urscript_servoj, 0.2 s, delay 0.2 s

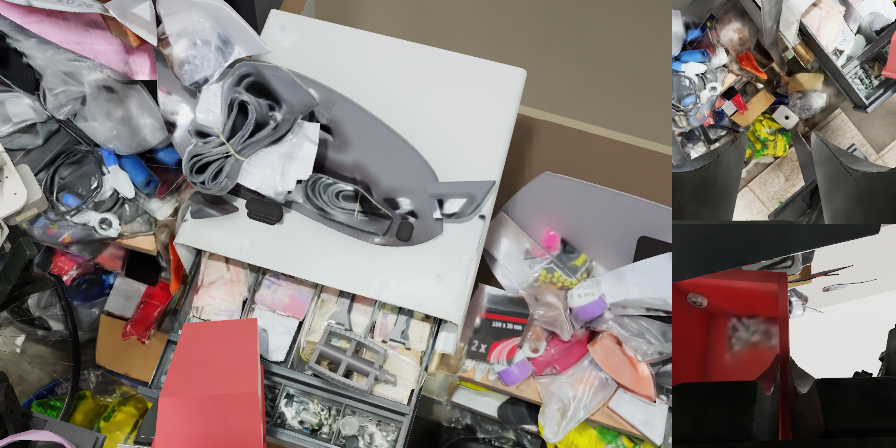R joints 101 119 75 -30 78 -100, 99 107 1303, 95 23 -20, -21 97 11, 4. L joints 24 47 58 -76 42 54, 168 284 1362, 57 -48 -67, -65 -76 0, 55. Camera -65 -126 2197, 40 13 -91, 30 -95 0
servoj([1.7559, 2.0766, 1.3101, -0.5309, 1.3568, -1.7373]) # right
rq_move(245) # right
servoj([0.4158, 0.8131, 1.0086, -1.3215, 0.7335, 0.9451]) # left
rq_move(94) # left

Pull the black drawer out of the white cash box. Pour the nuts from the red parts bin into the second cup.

servoj([1.7603, 2.1918, 1.4341, -0.7212, 1.3896, -1.7402]) # right
rq_move(255) # right
rq_move(95) # left
